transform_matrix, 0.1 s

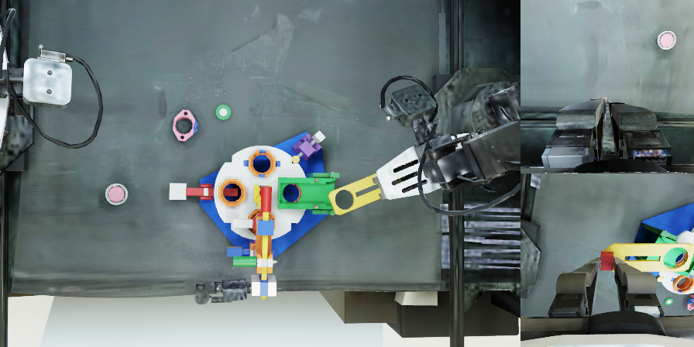R -107 -258 154, -6 9 -99, -35 93 11, 16. L -8 289 241, 0 -8 -100, -100 -1 0, 0. Camera -122 0 852, 3 -6 -100, 0 -100 6
right matrix: -0.934 -0.353 -0.062 -0.107 -0.357 0.929 0.094 -0.258 0.025 0.110 -0.994 0.154; gripper: 0.016
left matrix: 0.010 -1.000 0.003 -0.008 -0.997 -0.010 -0.080 0.289 0.080 -0.003 -0.997 0.241; gripper: 0.000

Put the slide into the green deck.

right matrix: -0.980 -0.197 -0.039 -0.119 -0.199 0.979 0.042 -0.260 0.030 0.049 -0.998 0.152; gripper: 0.000
left matrix: 0.010 -1.000 0.004 -0.008 -0.997 -0.010 -0.080 0.289 0.080 -0.003 -0.997 0.241
